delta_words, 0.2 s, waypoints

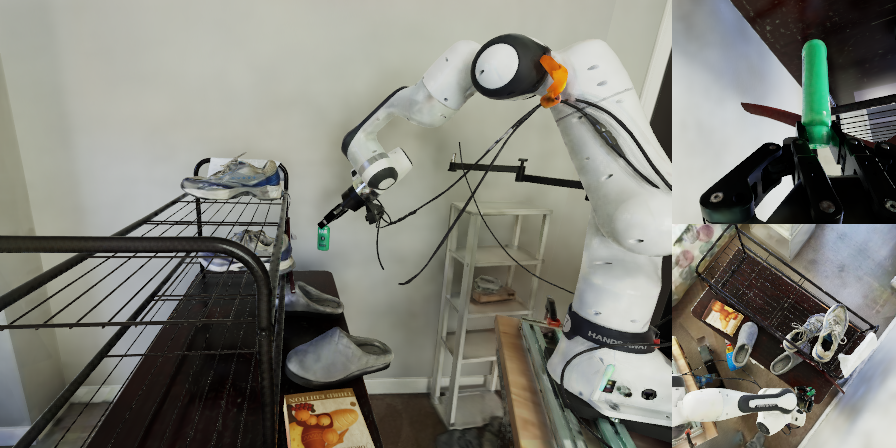R -26 295 1047, -68 69 23, -33 -1 -94, 24. Camera 510, 1 27 96, 100 -5 0

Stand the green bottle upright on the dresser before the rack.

R left 5 down 34 away 7 tipaway 1 ccw 1 close 24
